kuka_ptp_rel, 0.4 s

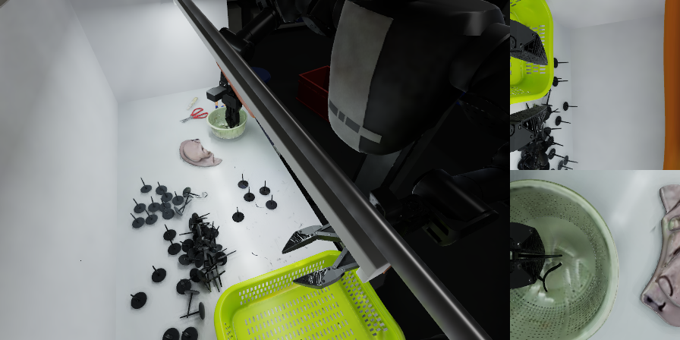R joints 46 -72 -26 -120 -54 67 10, 236 -478 21, 10 0 -100, 44 -90 4, 4. L joints 44 9 8 -149 11 26 -5, 382 228 207, 95 -16 -27, -17 -99 -1, 56. Camera 531 371 700, -29 -61 -74, -90 43 0

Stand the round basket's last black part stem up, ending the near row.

R: PTP_REL {A1 6.41, A2 10.32, A3 -9.96, A4 -4.34, A5 2.96, A6 -1.37, A7 1.02}
R: GRIP(0.0)
L: GRIP(55.8)
